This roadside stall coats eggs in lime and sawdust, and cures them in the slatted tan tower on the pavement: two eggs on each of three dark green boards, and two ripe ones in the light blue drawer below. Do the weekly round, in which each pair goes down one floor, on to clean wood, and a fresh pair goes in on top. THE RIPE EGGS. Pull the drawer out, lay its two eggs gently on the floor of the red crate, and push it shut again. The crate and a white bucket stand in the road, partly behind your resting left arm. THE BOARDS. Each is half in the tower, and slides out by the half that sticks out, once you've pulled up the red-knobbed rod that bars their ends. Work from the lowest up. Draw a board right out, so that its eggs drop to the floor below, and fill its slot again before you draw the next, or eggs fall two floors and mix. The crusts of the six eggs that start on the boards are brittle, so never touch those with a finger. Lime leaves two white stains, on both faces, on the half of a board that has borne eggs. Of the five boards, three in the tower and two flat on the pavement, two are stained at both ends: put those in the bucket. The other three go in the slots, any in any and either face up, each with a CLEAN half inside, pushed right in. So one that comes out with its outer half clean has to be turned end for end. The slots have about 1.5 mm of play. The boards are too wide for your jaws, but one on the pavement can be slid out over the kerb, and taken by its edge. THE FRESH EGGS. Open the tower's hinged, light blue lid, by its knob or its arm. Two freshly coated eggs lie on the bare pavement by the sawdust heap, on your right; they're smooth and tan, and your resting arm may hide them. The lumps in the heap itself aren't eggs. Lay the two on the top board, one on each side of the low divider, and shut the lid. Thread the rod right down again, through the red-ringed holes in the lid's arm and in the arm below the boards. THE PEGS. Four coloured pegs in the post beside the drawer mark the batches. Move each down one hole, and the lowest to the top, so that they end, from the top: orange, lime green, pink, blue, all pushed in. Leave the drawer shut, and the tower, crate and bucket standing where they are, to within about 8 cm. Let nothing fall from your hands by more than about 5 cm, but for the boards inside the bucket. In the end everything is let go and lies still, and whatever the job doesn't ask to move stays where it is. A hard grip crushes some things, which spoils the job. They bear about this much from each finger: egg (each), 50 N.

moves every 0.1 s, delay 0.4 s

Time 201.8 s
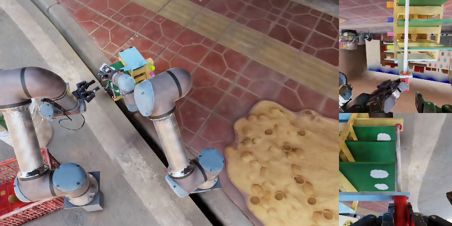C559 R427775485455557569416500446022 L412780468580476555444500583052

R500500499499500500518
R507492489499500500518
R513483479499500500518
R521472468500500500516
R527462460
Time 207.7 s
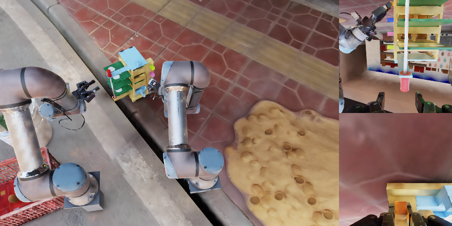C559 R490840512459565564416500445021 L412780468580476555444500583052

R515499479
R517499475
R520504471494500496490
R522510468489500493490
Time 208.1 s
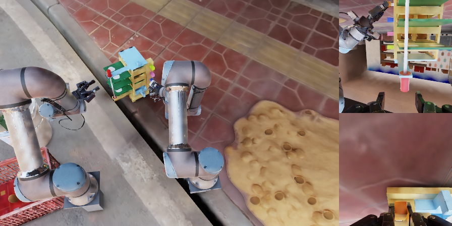C559 R492840509459565564416500446021 L412780468580476555444500583052

R521516471487500491490
R519521474486500491490
R514521482489500493490
R509520489493500495490
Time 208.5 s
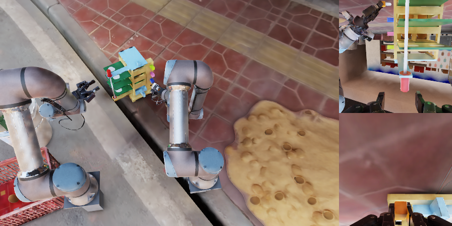C559 R496841503459566563416500445021 L412780468580476555444500583052

R505514494496500497490
R503509498
R501506499
R500503500
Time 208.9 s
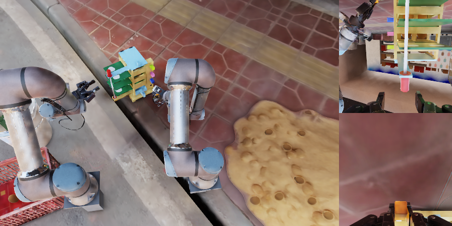C559 R500845496464575555416500445021 L412780468580476555444500583052

hold
hold
hold
hold
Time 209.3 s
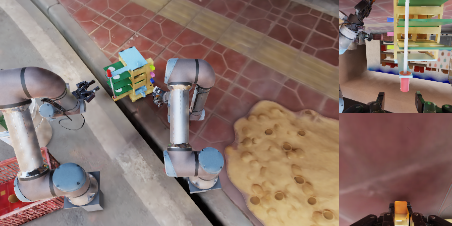C559 R501848495465577553416500446021 L412780468580476555444500583052

R500500500500500500514
R500500500500500500514
R500491500500500500514
R500482500500500500514
R498462504502500501512
R495444509504500503500
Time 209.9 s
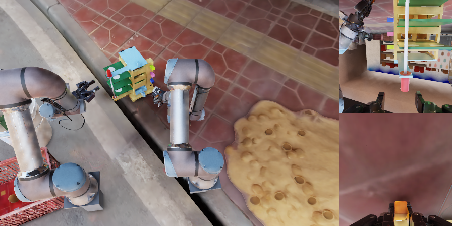C559 R501848495466577553416500445021 L412780468580476555444500583052

R487436520509500506500
R480433529513500509500
R476444534513500509500
R475455537512500508500
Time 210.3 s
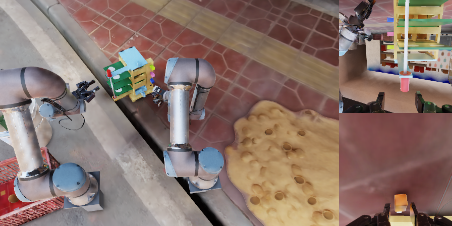C559 R501845496465577553416500445035 L412780468580476555444500583052

R477469535509500506500
R479480531506500504500
R482488527504500502500
R484494522
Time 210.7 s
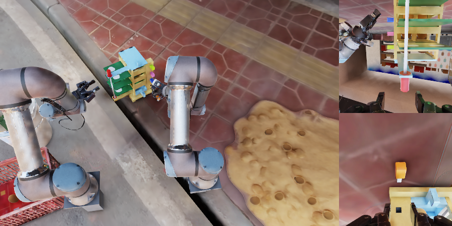C559 R497830501461570560416500446034 L412780468580476555444500583052

R489498515
R493499510
R496500505
R498500503
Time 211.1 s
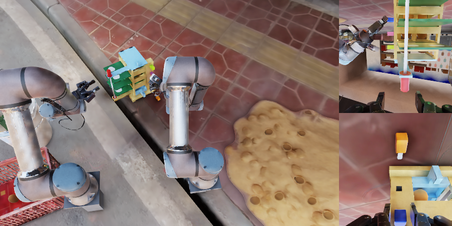C559 R492824509459565564416500446034 L412780468580476555444500583052

hold
hold
R500499500500500500466
R501499499500500500466
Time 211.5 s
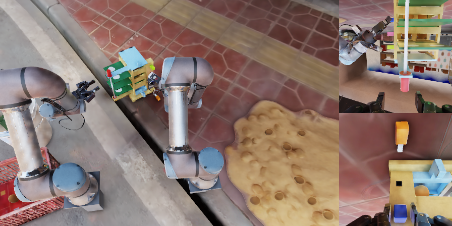C559 R490824512459565564416501446034 L412780468580476555444500583052

R501499499500500500466
hold
R501499499500500500477
R501499500500500500480
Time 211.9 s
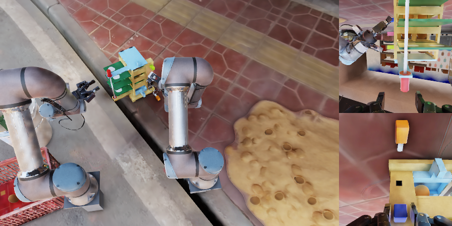C559 R490824513459565564416501446034 L412780468580476555444500583052

R501499500500500500480
R501499500500500500480
hold
hold
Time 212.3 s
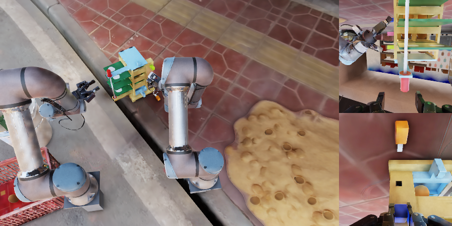C559 R490824512459565564416500446021 L412780468580476555444500583052

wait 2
R501500497
R503501494
R506501490
R508501487
R510500484
R511500483
R513500480
R514500477
R513507480
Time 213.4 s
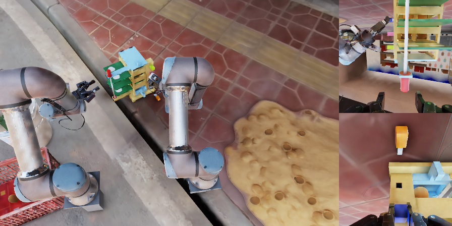C559 R491824510459565564416500446021 L412780468580476555444500583052

R511514482
R507529488
R504545492
R501550497
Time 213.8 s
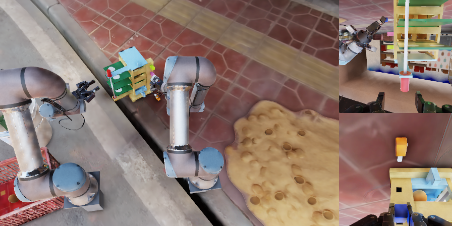C559 R494824506459565564416500446021 L412780468580476555444500583052

R498550501
R495539506
R493528509
R493518508
